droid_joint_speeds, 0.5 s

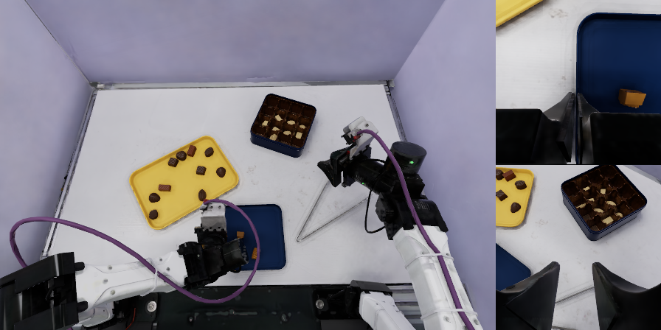R joints -5 62 46 -14 -38 -19, 325 -238 209, 74 54 -39, 59 -81 0, 39. L joints -72 94 44 -23 -41 -66, 179 49 23, 70 -1 -71, 2 -100 4, 2. Camera 25 -43 803, 44 1 -90, -1 -100 -1

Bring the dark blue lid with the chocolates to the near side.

[0.00, 0.00, 0.00, 0.00, 0.00, 0.00, 0.55, 0.00, -0.01, -0.01, 0.03, 0.01, 0.01, 1.00]
